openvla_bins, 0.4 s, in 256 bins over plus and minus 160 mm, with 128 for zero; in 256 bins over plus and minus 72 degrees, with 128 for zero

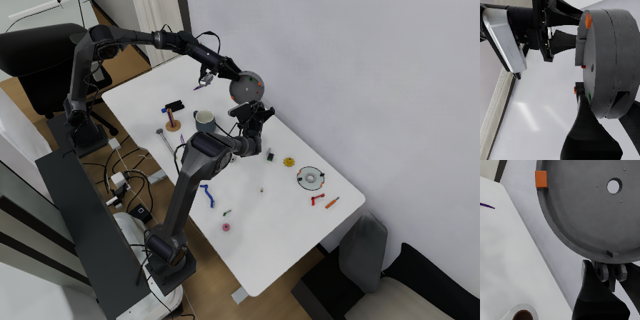R 65 -193 1107, 16 -68 71, 81 -32 -49, 29. L -6 -293 1059, 86 50 7, 26 -55 79, 33. Camera 1095, 0 -55 -84

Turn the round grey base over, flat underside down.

128 128 128 128 128 128 0 128 128 128 128 128 128 119
